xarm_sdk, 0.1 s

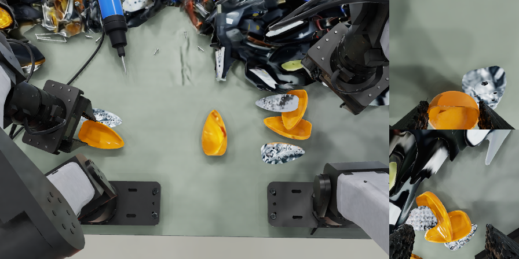R 167 -174 100, -2 2 -100, -73 -68 0, 57. L 119 214 26, -3 -30 -95, 94 -33 7, 41. Camera -36 2 704, 22 4 -97, 1 -100 -4
right.set_servo_cartesian([167.5, -174.0, 99.8, 179.7, 1.5, -47.2])
right.set_gripper_position(519)
left.set_servo_cartesian([118.6, 214.0, 26.0, 175.7, 16.9, 69.2])
left.set_gripper_position(367)

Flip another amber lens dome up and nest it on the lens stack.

right.set_servo_cartesian([168.1, -172.6, 100.8, 180.3, 2.4, -45.3])
right.set_gripper_position(523)
left.set_gripper_position(321)
